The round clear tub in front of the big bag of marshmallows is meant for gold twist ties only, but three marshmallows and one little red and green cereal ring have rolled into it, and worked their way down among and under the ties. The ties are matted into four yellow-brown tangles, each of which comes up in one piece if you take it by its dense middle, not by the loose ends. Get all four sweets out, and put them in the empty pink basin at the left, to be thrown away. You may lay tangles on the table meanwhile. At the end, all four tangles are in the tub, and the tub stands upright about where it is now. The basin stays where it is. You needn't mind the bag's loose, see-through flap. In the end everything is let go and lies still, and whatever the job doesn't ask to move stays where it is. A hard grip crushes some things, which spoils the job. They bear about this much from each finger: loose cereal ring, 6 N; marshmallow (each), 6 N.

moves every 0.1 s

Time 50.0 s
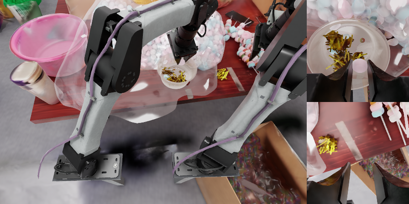C560 R599618362507595532597501475040 L527623365499592540596490526025

hold
L492489500
L484480500
L465468499
L446458498501500501500
L425459496501499503500
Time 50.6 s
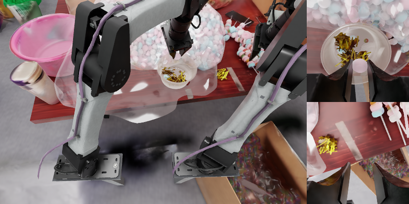C560 R599618362507595532597501475040 L519614367502591542596487525025

L415468494499500505500
L414479491498502506500
L416485491497504507500
L419487493497505506500
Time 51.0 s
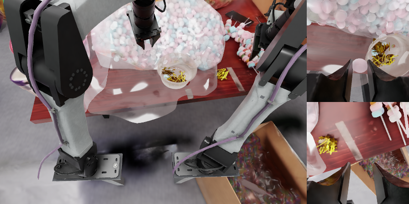C560 R599618362507595532597501475040 L491604367497590544596490527025

L421485496498505505500
L421487499498505505500
L421490500498506505500
L422495504497507505500
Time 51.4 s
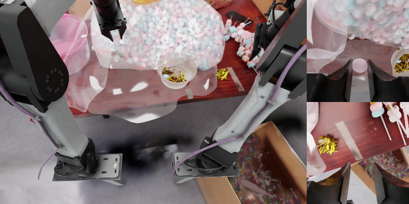C560 R599618362507595532597501475040 L465599370493589545596494528025

L424498506497507504500
L426500512498507504500
L427499519499508503500
L429502527499508503500
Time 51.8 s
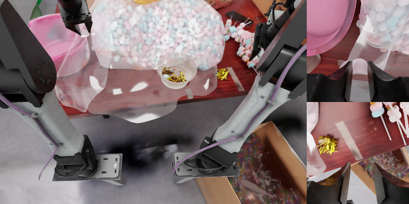C560 R599618362507595532597501475040 L438596375489588546596498527025

L429510531498508503500
L432521529496507502500
L433527527496507502500
L447546521492506499500
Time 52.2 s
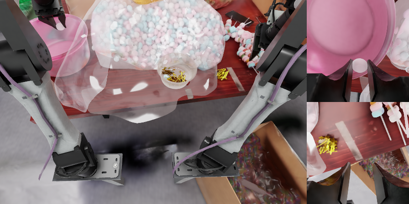C560 R599618362507595532597501475040 L414599385487587547597502524025

L459564517489506497500
L477579512487505495500
L487585510487504494500
L492576509491503495500
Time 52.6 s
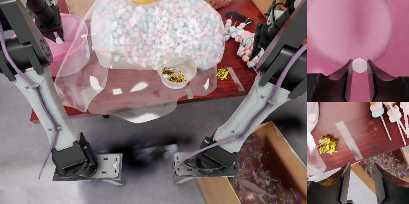C560 R599618362507595532597501475040 L406619389491593536598502521025

L494570505493502495500
L495559502495501496500
L496550502497500497500
L497538501
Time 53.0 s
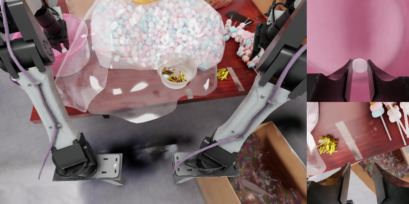C560 R599618362507595532597501475040 L405632390493594533598501519025

L498531501
L499526499498500498515
L499524498497500497515
L500524496496499497511
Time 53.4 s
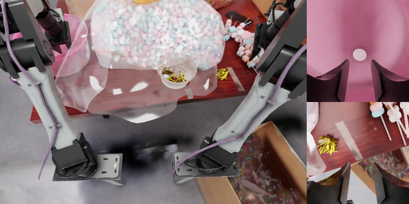C560 R599618362507595532597501475040 L405634391492593535598501519040

L500523495496499497500
L500523495496499497500
L501523495496499497500
L501521494496499497500
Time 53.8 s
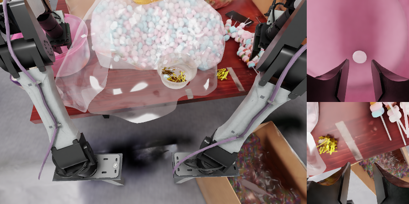C560 R599618362507595532597501475040 L405637390493594533598501519040

L501514495497499497500
L500505498
hold
L500497501
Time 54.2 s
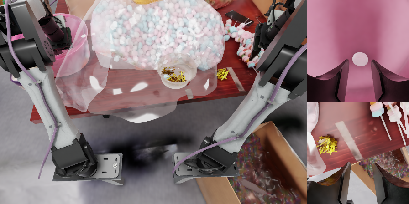C560 R599618362507595532597501475040 L405640389494595531598499519040

L501497501
L501497501
L500497501
L500497501
L500497501
L500497501
L500497501
L500497501
R486499501501499501500 L500497501
R472497501503498502500 L500498501
R448494503505496504500
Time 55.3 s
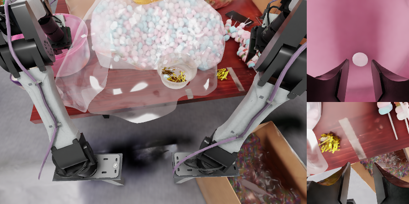C560 R594620361504596529597502478040 L404640390494595532598499519040

R432485507510495504500
R422478511514495505500
R418477513516496506500
R417480513515497507500
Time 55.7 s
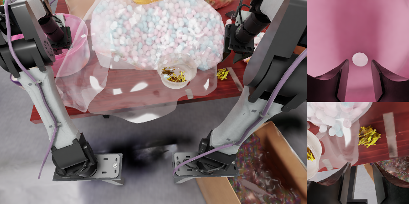C560 R568617362497593536599507488040 L404640390494595532598499520040

R417483513514498508500
R417485513514498509500
R417486513514499510500
R422494512514500510507
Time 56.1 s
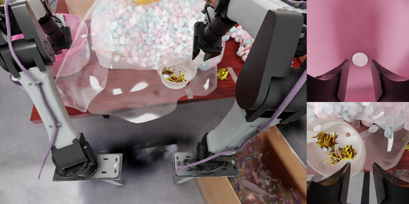C560 R540616363488590543599515498041 L404640390494595532598499520040

R427500511514500509507
R444503511512502508512
R457502513512503507508
R478494516511505505505
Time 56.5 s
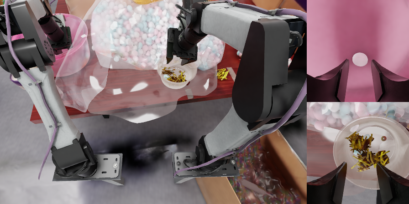C560 R520621363479586546598522504054 L404640390494595532598499520040

R491490515510505503500
R499487515509505501500
R502488512508504501500
R502489510507504500500
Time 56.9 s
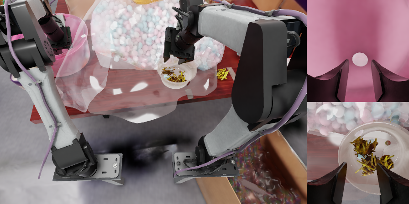C560 R519621365479584549597523502054 L404640390494595532598499520040

R501490508506503500500
R501491507505503500500
R501493504503502500500
R500497502
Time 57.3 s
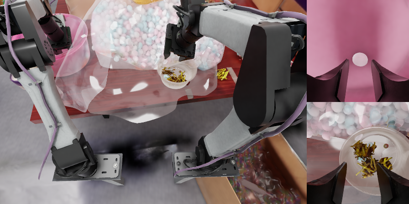C560 R519618366480582554597523501054 L404640390494595532598499520040

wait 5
R498506501498499500500
R496512501496499500500
R495520502493499499500
R494527502490500499500
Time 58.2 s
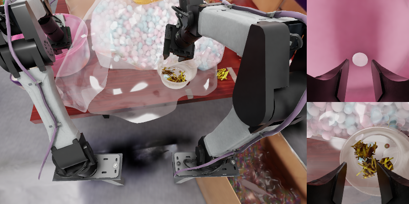C560 R518620366480583552597523501054 L404640390494595532598499520040

R496533503489500498500
R498531503490500498500
R499526502491500498500
R500523503492500498500
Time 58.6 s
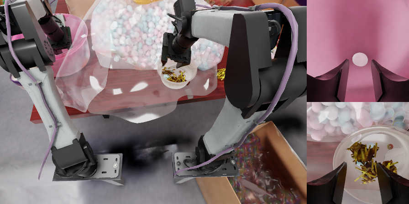C560 R518629366482588544598521499054 L404640390494595532598499520040

R500521503493500499500
R500520502493500499500
R500517501494500499500
R500514502495500499500
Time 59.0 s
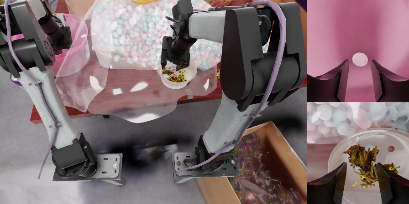C560 R518633366482590540598520498054 L404640390494595532598499520040

R498511503496500499500
R496509503496500499500
R494508504497500499500
R493508503497500500500
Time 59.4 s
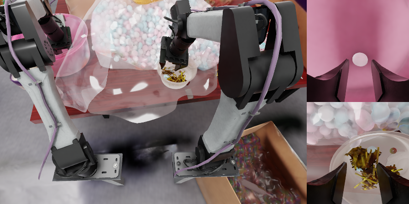C560 R516633367482590540598520498054 L404640390494595532598499520040

R496509502496501500500
R498509502496501499500
R500508502497501499500
R500508501497500499500
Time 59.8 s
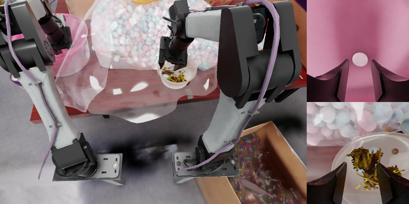C560 R516634367483590540598520498054 L404640390494595532598499520040

R500508501497500499500
R500508501497500500500
R499507500497500500500
R500505499
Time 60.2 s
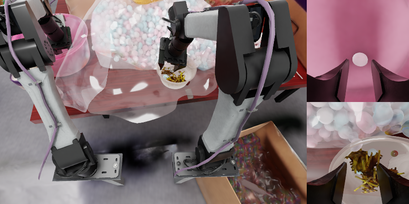C560 R516635367483591538598519497054 L404640390494595532598499520040

hold
hold
R501503499
R502506498
R503509498
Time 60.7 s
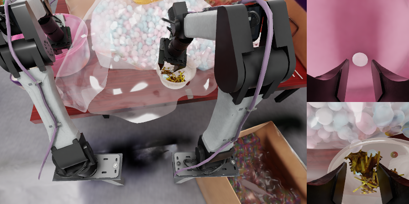C560 R516636367483591538598519497054 L404640390494595532598499520040

R504511498
R505513498
R506515497
R505514496
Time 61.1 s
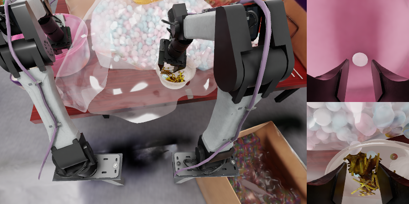C560 R516637367483591538598519497054 L404640390494595532598499520040

R504511497
R504508498
R504507497
R504507497
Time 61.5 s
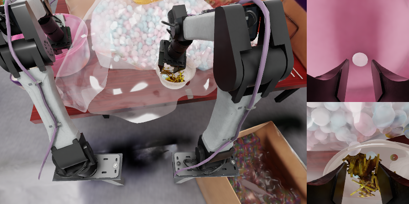C560 R516638367483591538598519497054 L404640390494595532598499520040

R504507497
R504506497
R503504498
R501502499
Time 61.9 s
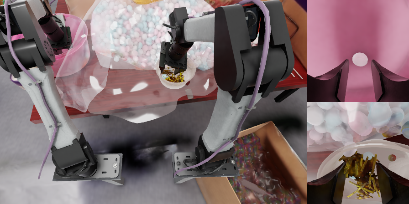C560 R517640367484591538598519496054 L404640390494595532598499520040

hold
hold
hold
hold
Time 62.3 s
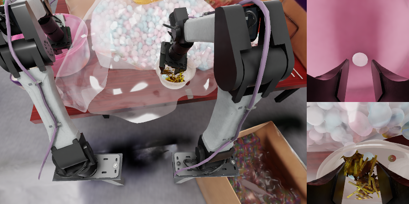C560 R517640367484591538598519497054 L404640390494595532598499520040

R500500499499500500495
R500500499500500500495
R500500499500500500494
R500500499500500500494
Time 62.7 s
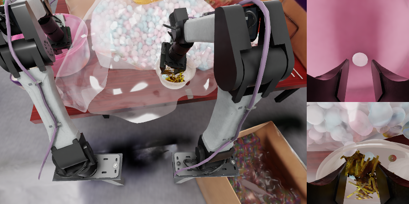C560 R517640367483591538598519497048 L404640390494595532598499520040

R500499500500500500494
R500499500500500500494
R500499500500500500495
R500499500500500500495
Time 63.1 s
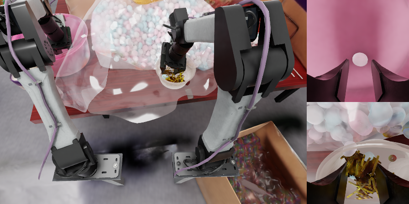C560 R517640366483591537598519497047 L404640390494595532598499520040

R500499500500500500507
hold
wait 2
R500492501502500500500 L502487499501500501500
R501485502504500501500 L503474498502500501500
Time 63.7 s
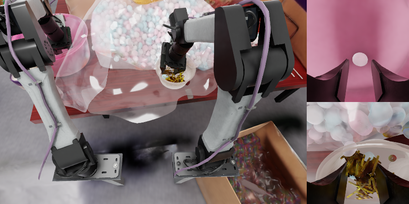C560 R517640366483591537598519497047 L405640389495595531598499520040

R501474502507500501500 L505451496505500502500
R502463502511501502500 L505428496508500503500
R502444500516501503500 L508406496512500504500
R504433498520501504500 L510394497514500505500
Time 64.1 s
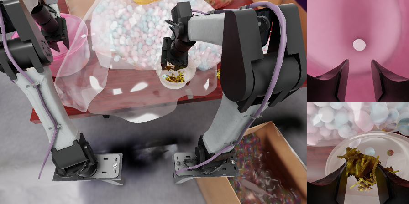C560 R517631367482587546598521499047 L405624388493593535598500520040

R513430498520502503500 L524401490513501504500
R523434496517503503500 L537414482511502503500
R547460495507504499500 L557444471507506502500
R566482492497505496500 L569465467506508501500
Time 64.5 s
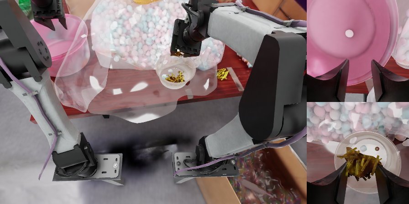C560 R527614367483578560597523497047 L418600384493588546599500514040

R578496492490505493500 L574486465505509501500
R579497493488504493500 L572492473508509501500
R577501494487502493500 L569495482511508502500
R576504491486501493500 L568494487513507502500
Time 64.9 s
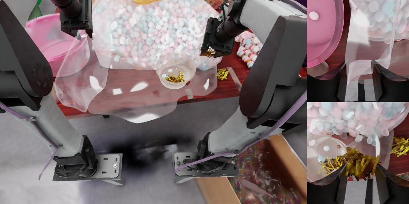C560 R556614366495585553597516484047 L445600370502589546600499498040

R576505489486501493500 L569495493514506502493
R576503490486501493500 L570497497515506501493
R572502491486501494500 L571500502515505501495
R569503491486501494500 L571503505514505500500
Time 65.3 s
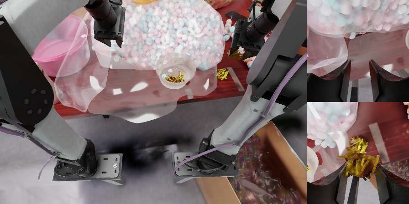C560 R582616365502590543597508477047 L471602365508586551599500484034

R555503489487500495500 L571505511514504499500
R543502488488500495500 L570507515514504499500
R523500489491499496500 L571513519513504499500
R509499490493499497500 L573520520511504499500
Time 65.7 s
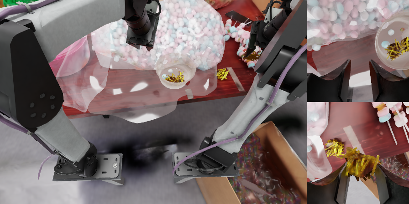C560 R596617364506593536597504476047 L495606364515582556596501472034

R502498491495499498500 L568521521511504499500
R501498494496500499500 L564516523513503498500
R501497495497500499500 L550513524511501498500
R502497496497501499500 L538513524508500499500
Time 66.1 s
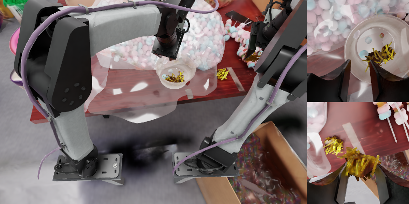C560 R596617363506594535597503476047 L514617365518581555593504464034

R502498497 L524517521505498501500
R501500498 L516520517503498502500
R500502498 L509513514503497501500
R500502499 L508503512505498500500
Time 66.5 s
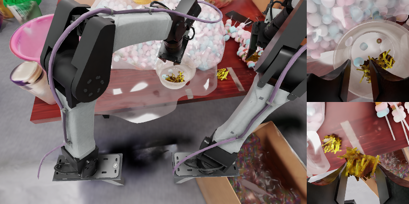C560 R596616362507594533597502476047 L517625366515584553593507463034

L507494512506498498500
L507491512507498498500
L506492512506498498500
L506493512506498498500
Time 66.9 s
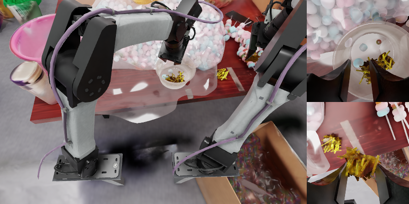C560 R596617362506594532597502476047 L518624367515583554593507464034

L506494511506498498500
L504497507504498499500
L502500503
L500502501
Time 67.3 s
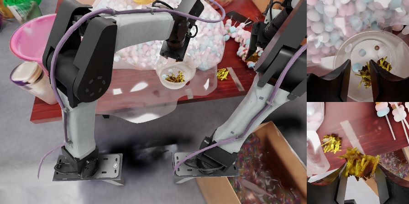C560 R596617362506594532597502476047 L519622369515580558594507466034

L499502500
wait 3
L500505499498500501500
L500510500
L501516500497500502500
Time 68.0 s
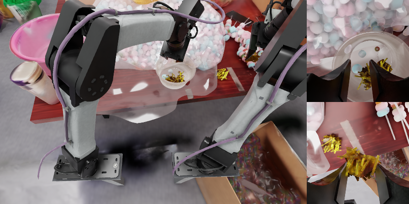C560 R596617362506594532597502476047 L520624370514580558594508466034

L501519499496500503500
L501520499496500503500
L501518499496501503500
L500517498496501503500
